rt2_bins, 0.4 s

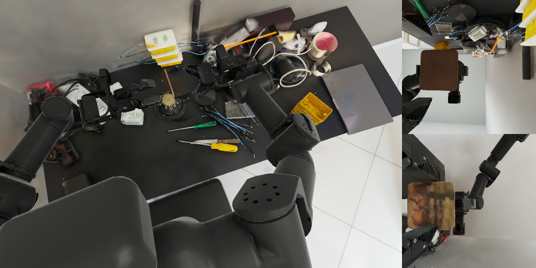R 458 -146 229, -2 100 -2, 100 2 0, 85. L 456 -121 223, 1 -100 -5, -1 -5 100, 108. Camera 105 -143 887, 24 -8 -97, -31 -95 0

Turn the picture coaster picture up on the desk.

0 110 149 102 58 103 163 78 146 158 137 199 84 123 1
